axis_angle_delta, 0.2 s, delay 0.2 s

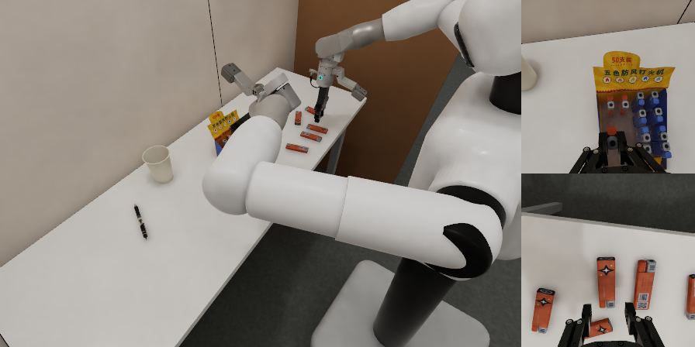R 480 -310 69, 1 1 -100, -23 97 0, 39. L 588 37 176, 68 -2 -74, -2 -100 0, 12. Camera 64 535 750, 44 -51 -74, -77 -64 -1

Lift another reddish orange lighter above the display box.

right position: -0.4 -0.2 -0.4; rotation: -0.35 0.94 0.06 0.7; gripper: 4.0
left position: 0.0 0.1 -0.1; rotation: -0.37 0.35 0.86 0.3; gripper: 0.0
